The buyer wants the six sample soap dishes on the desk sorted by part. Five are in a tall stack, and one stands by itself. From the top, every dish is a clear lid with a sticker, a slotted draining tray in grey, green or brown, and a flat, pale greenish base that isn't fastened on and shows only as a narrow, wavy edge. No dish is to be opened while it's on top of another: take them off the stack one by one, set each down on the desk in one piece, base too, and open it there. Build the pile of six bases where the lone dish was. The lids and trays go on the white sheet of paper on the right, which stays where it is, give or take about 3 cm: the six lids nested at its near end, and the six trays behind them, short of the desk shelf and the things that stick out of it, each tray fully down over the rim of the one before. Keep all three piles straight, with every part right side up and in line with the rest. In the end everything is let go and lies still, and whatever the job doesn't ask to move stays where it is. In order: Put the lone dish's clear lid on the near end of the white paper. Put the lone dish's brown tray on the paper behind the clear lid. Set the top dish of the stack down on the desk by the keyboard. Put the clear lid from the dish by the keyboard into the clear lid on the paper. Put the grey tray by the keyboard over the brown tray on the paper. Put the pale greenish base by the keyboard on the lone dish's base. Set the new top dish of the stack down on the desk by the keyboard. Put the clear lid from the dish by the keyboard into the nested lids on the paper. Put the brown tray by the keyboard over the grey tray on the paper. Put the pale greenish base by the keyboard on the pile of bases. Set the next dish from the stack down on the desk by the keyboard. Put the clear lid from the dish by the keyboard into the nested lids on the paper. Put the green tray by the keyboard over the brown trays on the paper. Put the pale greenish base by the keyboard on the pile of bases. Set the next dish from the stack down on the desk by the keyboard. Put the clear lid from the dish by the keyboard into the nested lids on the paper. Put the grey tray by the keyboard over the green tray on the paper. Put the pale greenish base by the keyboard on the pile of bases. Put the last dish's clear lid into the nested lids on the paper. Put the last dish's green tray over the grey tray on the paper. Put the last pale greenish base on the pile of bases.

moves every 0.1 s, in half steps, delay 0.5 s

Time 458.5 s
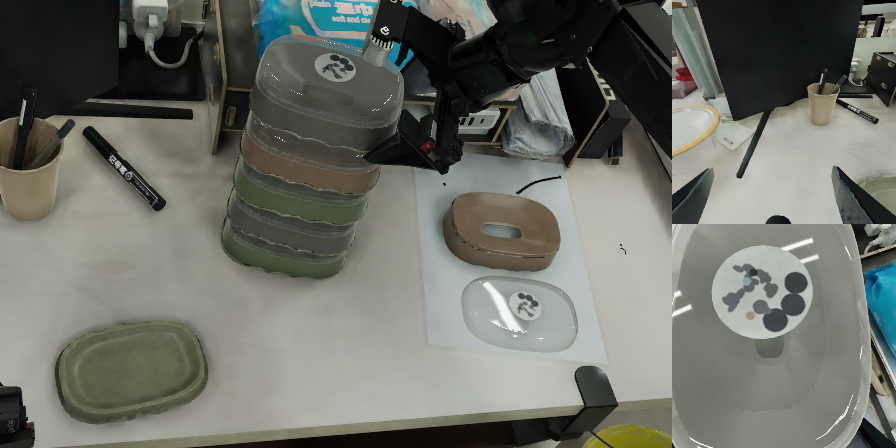C550 R536639396444582511518499598084 L445655332470513594595503530088

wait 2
R502490488
R508482477500496500490
R520480453500490498490
R530482434500486498490
R527488438500486498490
R525492439501486496490
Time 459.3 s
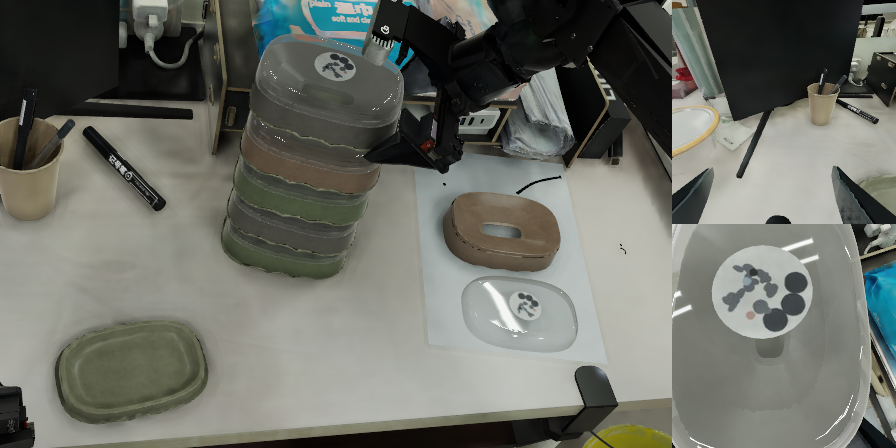C550 R536639396444582511518499598084 L445655332470513594595503530088

R530496434501486496490
R533496425501484494490
R523496449501488496490
R518512452501488496490
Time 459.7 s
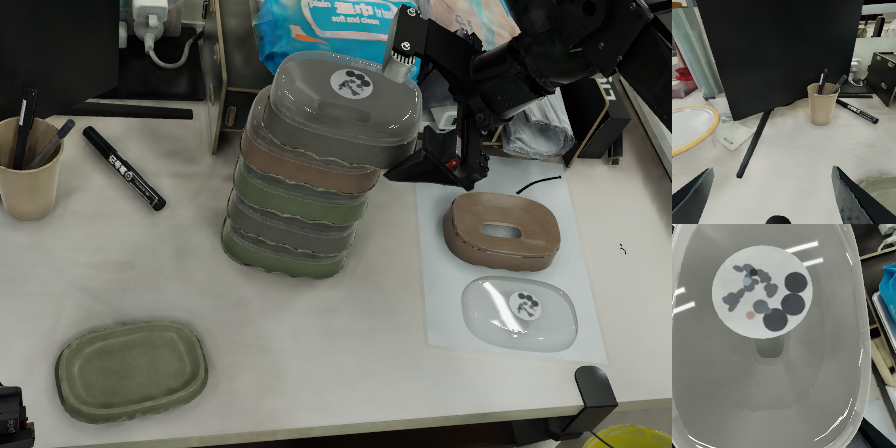C550 R540636388444583508514499599084 L445655332470513594595503530088

R524528445499488496490
R523524447501488496490
R516538466502490498490
R510560475502492498490
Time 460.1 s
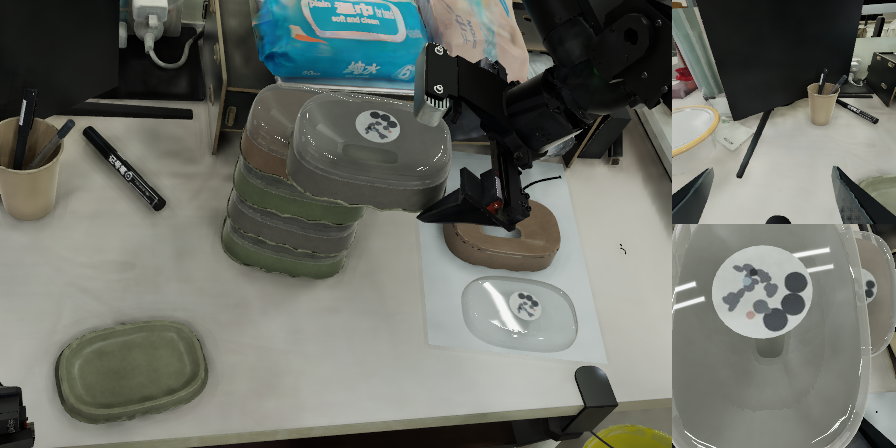C550 R546634376446584504505499600084 L445655332470513594595503530088

R508562479502494498490
R502560490
R498566502
R497576506
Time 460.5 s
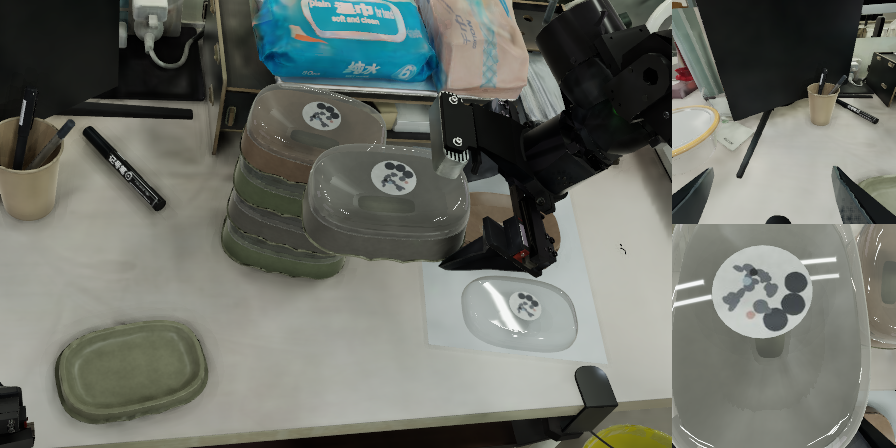C550 R551640366448585499498500600084 L445655332470513594595503530088

R497552504
R497554506
R499566504
R500582502
